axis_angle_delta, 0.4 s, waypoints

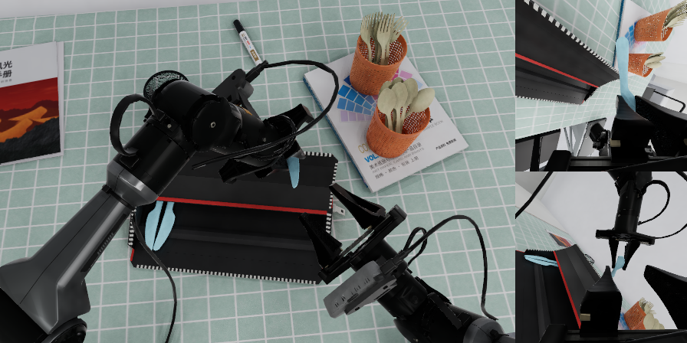R 237 -128 225, 80 59 11, 38 -64 67, 54. L 320 -95 219, 11 -54 -83, 31 -78 55, 21. Camera 66 -28 785, 38 -3 -92, -11 -99 -1

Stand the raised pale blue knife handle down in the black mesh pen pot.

right position: 4.6 2.8 0.5; rotation: 0.68 0.44 -0.59 10.0; gripper: 3.7
left position: 0.0 0.0 0.1; rotation: -0.91 0.02 -0.42 0.1; gripper: 1.1
